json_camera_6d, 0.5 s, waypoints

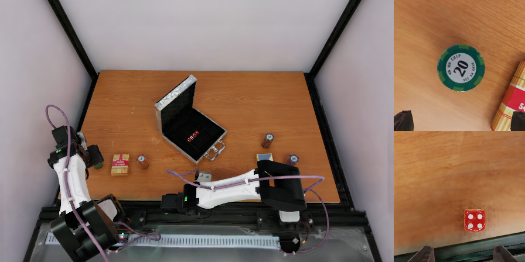R 11 246 886, 9 12 99, 98 19 -11, 33. L -404 110 894, -18 16 97, 88 -41 23, 58. Camera 934, -1 -52 -85
{"right": {"position": [0.011, 0.246, 0.886], "rotation": [0.198, -0.975, 0.103, 0.976, 0.187, -0.113], "gripper": 0.033}, "left": {"position": [-0.404, 0.110, 0.894], "rotation": [-0.436, -0.897, 0.070, 0.881, -0.410, 0.234], "gripper": 0.058}}

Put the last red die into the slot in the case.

{"right": {"position": [0.020, 0.249, 0.916], "rotation": [0.191, -0.976, 0.101, 0.975, 0.177, -0.131], "gripper": 0.034}, "left": {"position": [-0.404, 0.110, 0.894], "rotation": [-0.436, -0.897, 0.071, 0.882, -0.410, 0.233], "gripper": 0.059}}
